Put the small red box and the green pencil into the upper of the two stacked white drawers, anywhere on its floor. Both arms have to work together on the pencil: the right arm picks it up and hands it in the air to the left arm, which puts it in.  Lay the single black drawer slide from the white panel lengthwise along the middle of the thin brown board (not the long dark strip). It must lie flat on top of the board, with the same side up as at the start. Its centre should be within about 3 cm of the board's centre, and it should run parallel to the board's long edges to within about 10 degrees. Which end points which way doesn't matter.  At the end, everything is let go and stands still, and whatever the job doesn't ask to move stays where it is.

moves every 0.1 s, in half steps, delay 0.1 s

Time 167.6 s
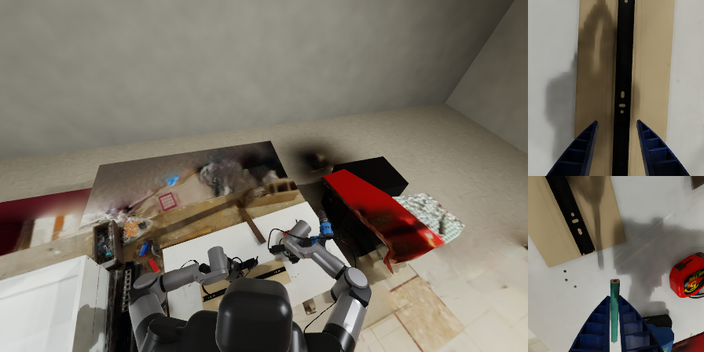C547 R549783374503599514492487599008e585709314 L488792349536593511544494410041e404728313

L462414537490466484500
L464414533491468482500
L462416533489468482500
L463418531487466482500
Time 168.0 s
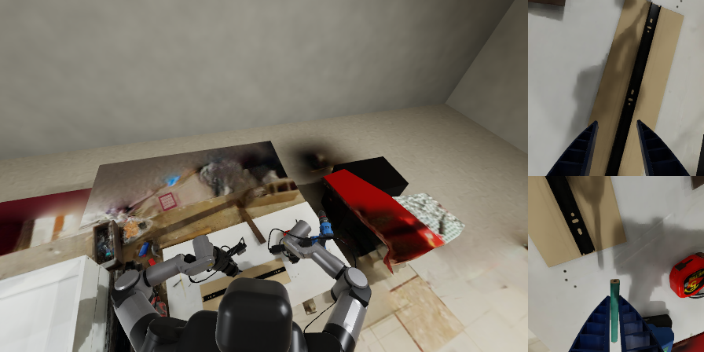C547 R549783374503599514492487599008e585709314 L481775355544589513562480424041e395718312

L462416533485466481496e459442488
L462418533485468481500e464440486
L459416540485468481500
L460416536485468481500
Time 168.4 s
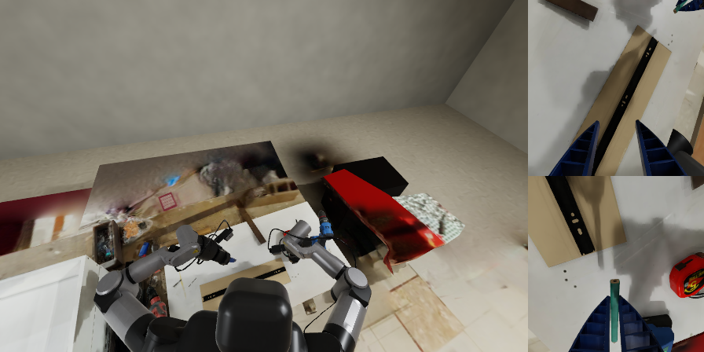C547 R549783374503599514492487599008e585709314 L474758360553584513573463443038e387708310

L460422534484470483500
L463426531482472483500
L469440528486476486500
L476452523491482491500e489466494
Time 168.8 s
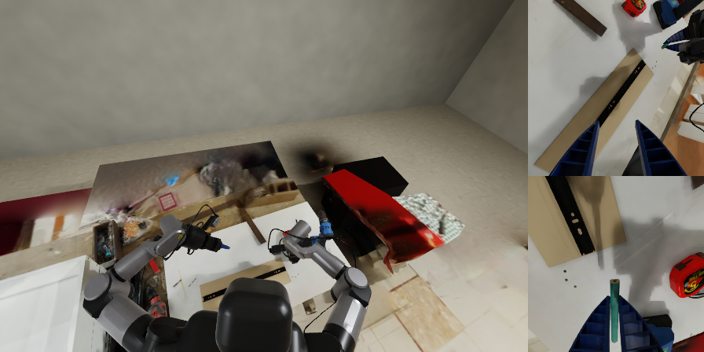C547 R549783374503599514492487599008e585709314 L467743366560578515577447464038e384701307

L486476512495492495500e494474497
L493494507
L498502502
hold
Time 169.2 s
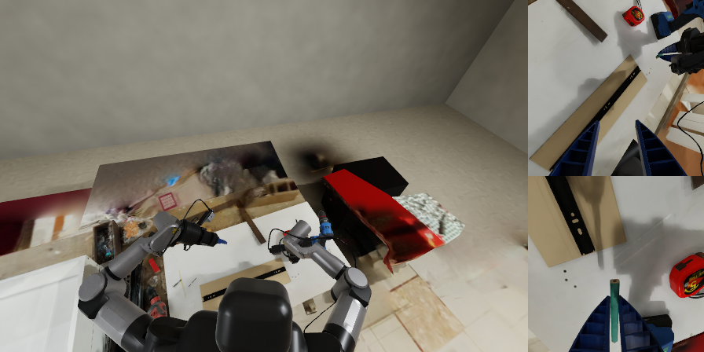C547 R549783374503599514492487599008e585709314 L465738367562577516577444469038e383698307

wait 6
R498500500500502502493e500500500
R488500500499508506493e498500500
R472500500498516512493e496502501
R455498501497522518493e491502505
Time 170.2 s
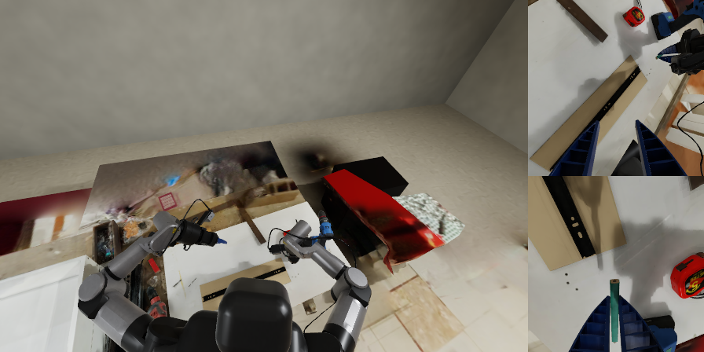C547 R547783374501599513496487599008e585709314 L465738368562577516577444470038e383698307

R443496499496528524493e491502505
R433492500494534527493e489502504
R425488500491540531493e487504508
R415484503488546535493e485504508
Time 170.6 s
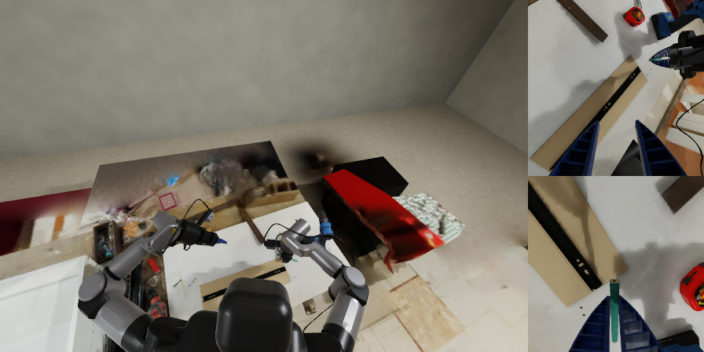C547 R535782374486599510521493598008e583709315 L465738368562577516577444470038e383698307

R411478502486548536493e483504507
R406472504482550538493e482502509
R402464503478552539493e480502509
R404458505474554538493e478502511
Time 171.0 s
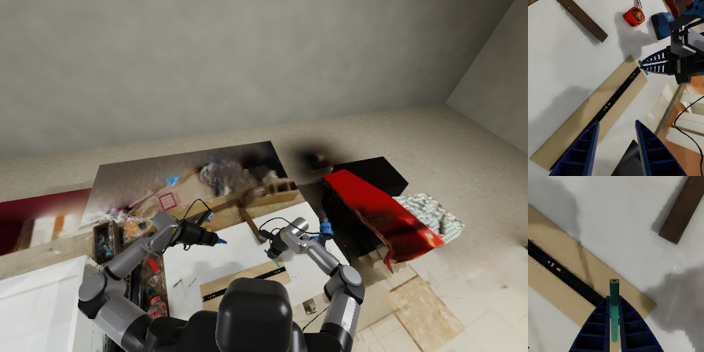C547 R516777373464593508554514583008e579710317 L465738368562577516577444470038e383698307

R404452505469552540493e478502509
R408446508466552539493e478502509
R413442511464550537493e478502509
R417440511464546537493e479502507
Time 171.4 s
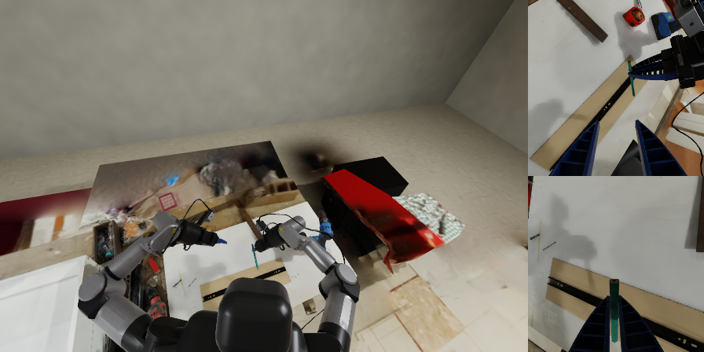C547 R497767374442581505572549549008e575710319 L465738368562577516577444470038e383698307

R425440513462542535493e481502507
R435442512462540533493e483502505
R441442513465536529493e485502506
R452448511468528525493e485502506
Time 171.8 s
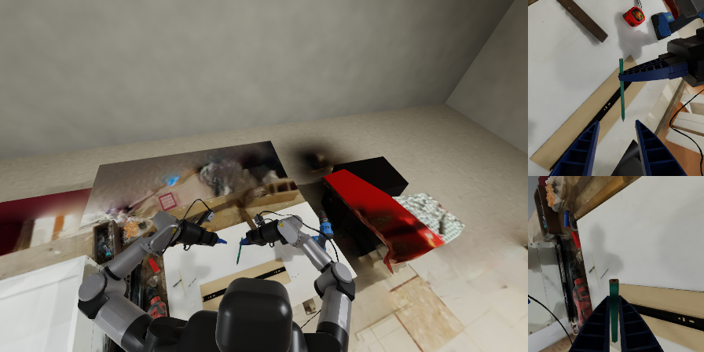C547 R482755376425566506566574509008e572710320 L465738368562577516577444470038e383698307

R460454512470524524493e485500506
R470462511475520518493e489500504
R478474509482514513493e491500503
R485482506491508509493e494500501
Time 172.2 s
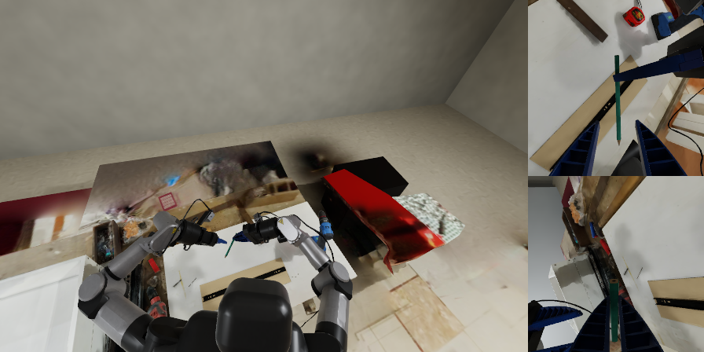C547 R475747378417556506554582483008e570711321 L465738368562577516577444470038e383698307

R495494503e496500501
hold
hold
hold
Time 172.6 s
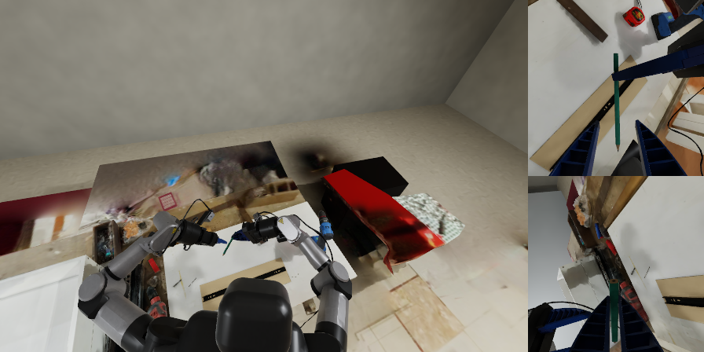C547 R474745379416554507552583480008e569710321 L465738368562577516577444470038e383698307

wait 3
R490486502
R481470507
R478462509
R480466509
R487476508
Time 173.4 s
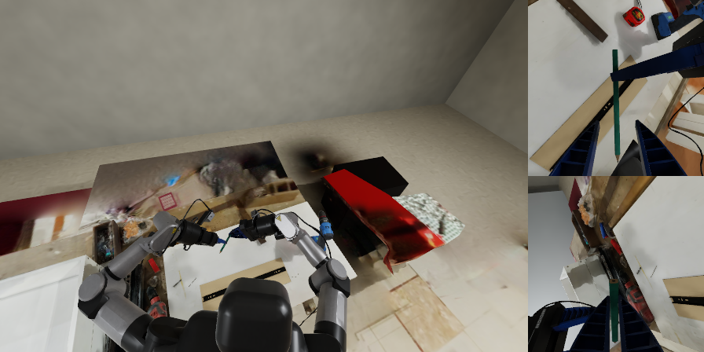C547 R470740380416554507551583479008e567708322 L465738368562577516577444470038e383698307

R491482505
R495492503
R498496502
hold
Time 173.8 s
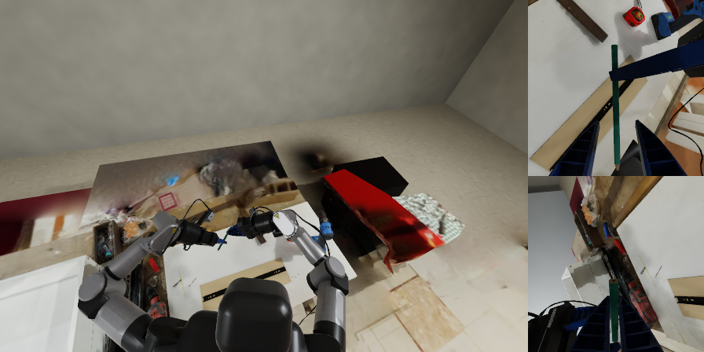C547 R468737380416554507551583480008e565706324 L465738368562577516577444470038e383698307

hold
hold
L500500500500500500462
L500500500500500500462
L500500500500500500476
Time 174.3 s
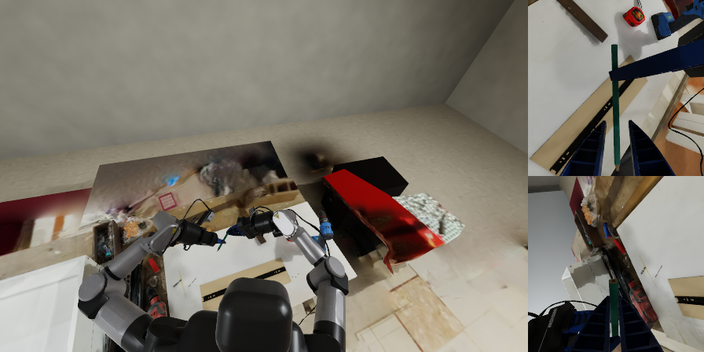C547 R468737380416554507551583480008e565706324 L465738368562577516577444470015e383698307

L500500500500500500495
L500500500500500500495
L500500500500500500495
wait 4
R500500500500500500525
R500500500500500500525
R500500500500500500518
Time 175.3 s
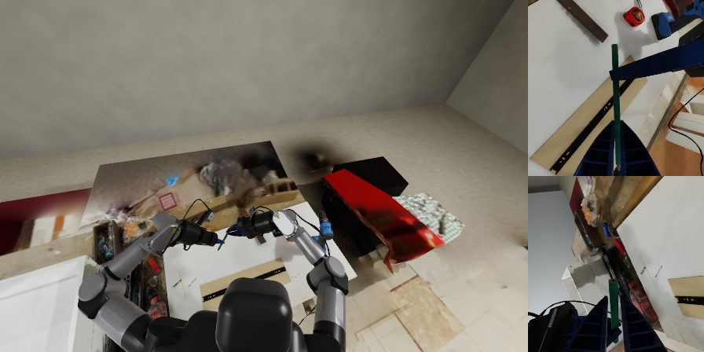C547 R468737380416554507551583480021e565706324 L465738368562577516577444470005e383698307

hold
R516484499
R535470497
R553452498500500500510
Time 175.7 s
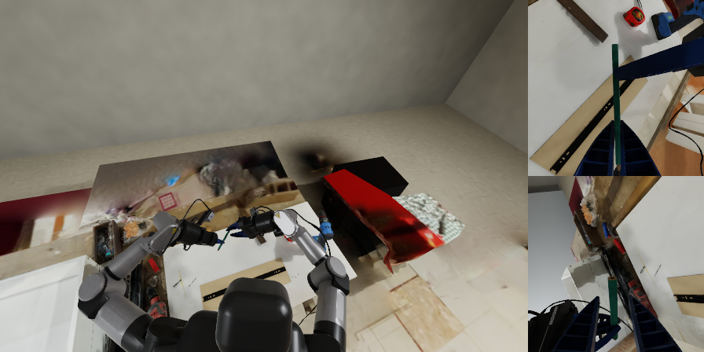C547 R471736380416554507552583479031e567705323 L465738368562577516577444470005e383698307

R561444495500500500510
R557444497502500500510
R551452496502500500505
R527472498
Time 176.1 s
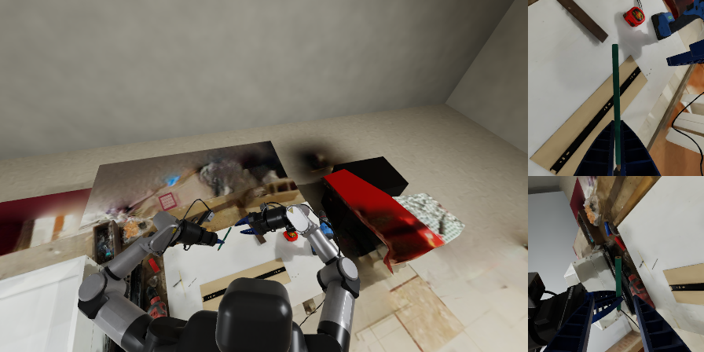C547 R482726379416554507552583479043e574701322 L465738368562577516577444470005e383698307

R508490499
hold
hold
hold
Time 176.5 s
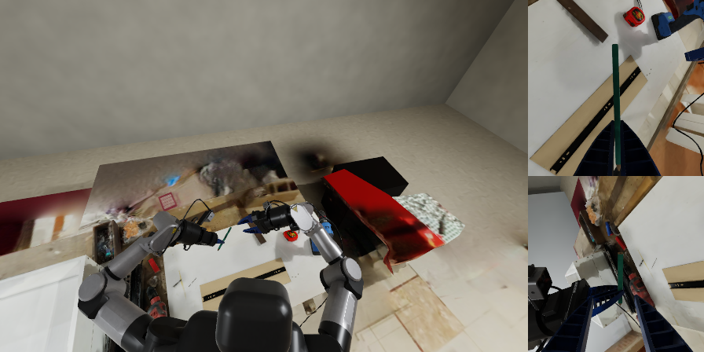C547 R484723379416554507552583479044e576700322 L465738368562577516577444470005e382697306

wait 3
L498502500e500496500
L488508498499500504495e496488497
L474516498497500508495e491476493
L460522498494498509495e488464486
L442526497494494509495e485454479
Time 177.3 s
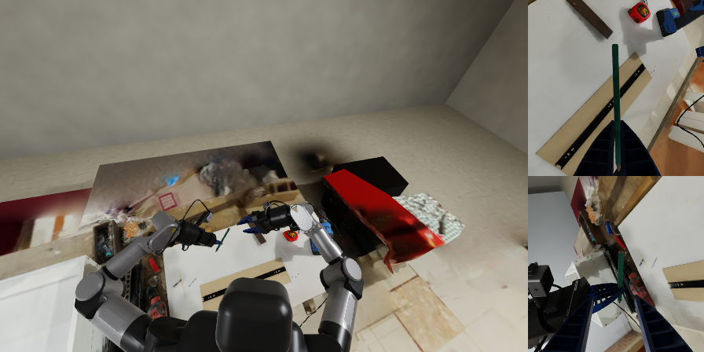C547 R484723379416554507552583479044e576700322 L461740367560579515579446471005e381694305

L423528498494492511495e482446471
L403530499492486513495e483438465
L385526500494480513495e484432457
L365518499496474514495e486430445
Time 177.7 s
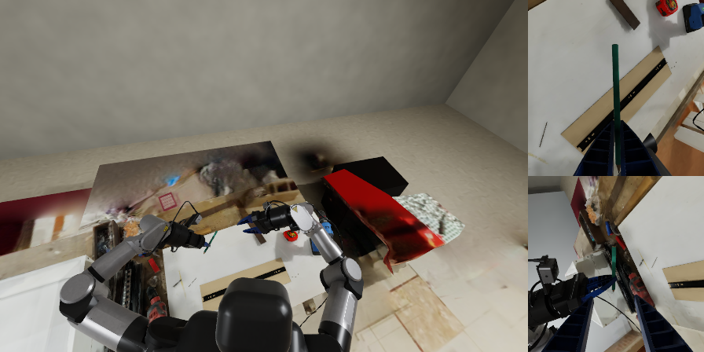C547 R484723379416554507552583479044e576700322 L445746367553584515584451479005e378683299

L344510498498468512495e488430437
L329502495502462510495e493432428
L312492487504456511495e496436420
L300480473508452511495e501440413
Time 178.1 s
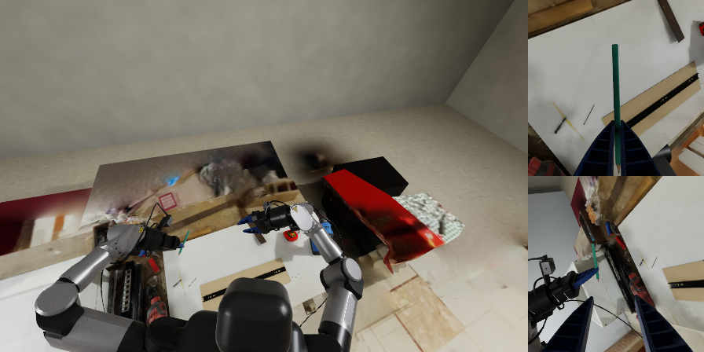C547 R484723379416554507552583479044e576700322 L413747366542587526590457499005e376669285

L292470459512448512495e509446406
L291466441514446512495e513456405
L293460423516444513495e517464403
L304460404519444511495e521472404
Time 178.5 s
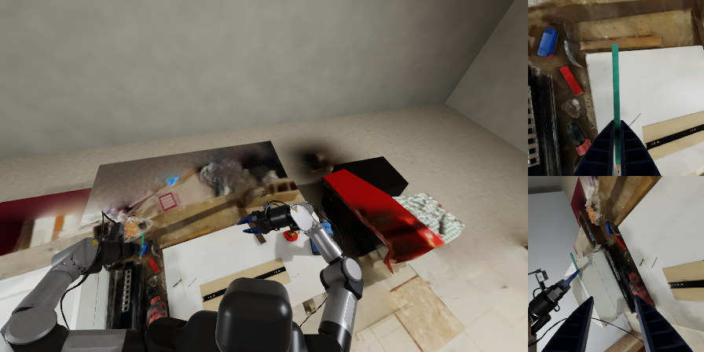C547 R484723379416554507552583479044e576700322 L371740357521586546589463528005e378659267

L319462391519446511495e524482409
L339468380517450511495e527488417
L363472379515454510495e526494427
L386480385511460508495e524500437
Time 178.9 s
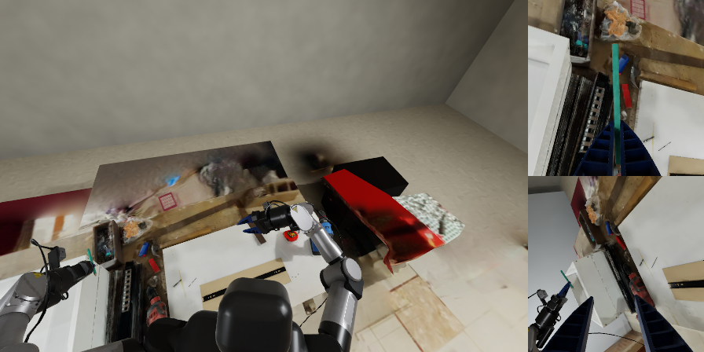C547 R484723379416554507552583479044e576700322 L336732335494580560576464554005e383655249

L416486402509468506495e520502450
L441492424507476505495e516502464
L467498452504486503495e510502477
L487500480502494500495e503502492
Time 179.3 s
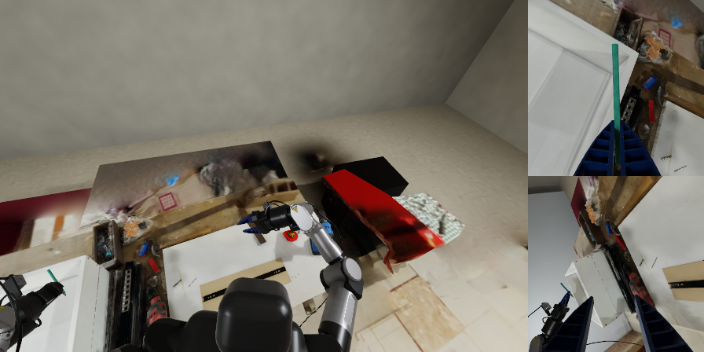C547 R484723379416554507552583479044e576700322 L320730317479575562565464567005e387655240

L496500497
hold
hold
hold
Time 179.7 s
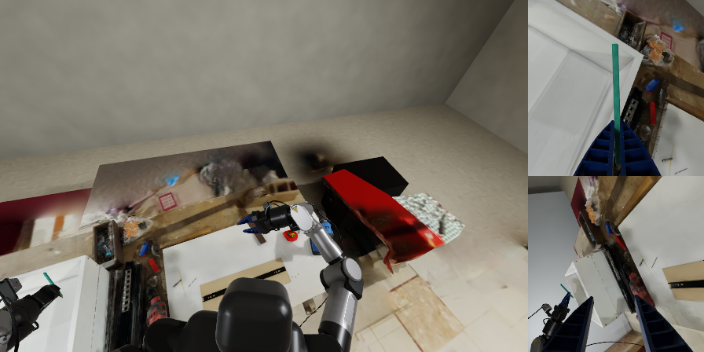C547 R484723379416554507552583479044e576700322 L319730316478575562564463567005e387655240

hold
L494504497496498499495e498496510
L480516497490496498495e489490533
L460530498484492499495e478490561
L444550493478488499495e470494586
L433570485474484498495e465508604
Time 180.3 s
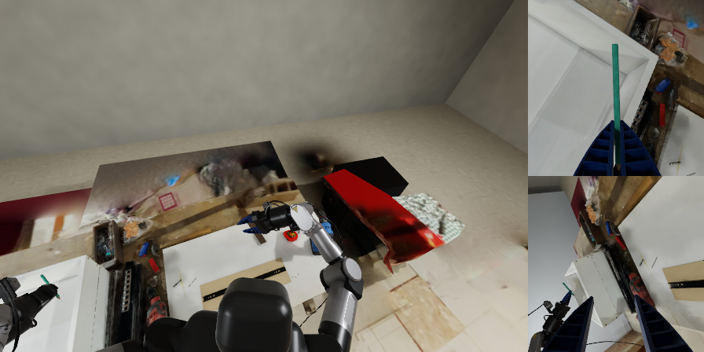C547 R484723379416554507552583479044e576700322 L314734316476580555561468573006e384654248

L427590474470482499495e462530611
L429606463467484501495e463554608
L435616449469484501495e465574594
L445620437471484502495e470590574
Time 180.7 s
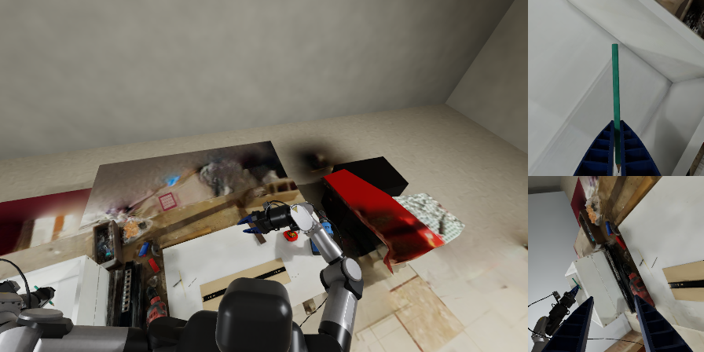C547 R484723379416554507552583479044e576700322 L299752311470588536551483584006e377662269

L457616426473486502495e478594551
L468602430480490501495e483588528
L479578438486492502495e490572513
L489546456490496500495e495542503
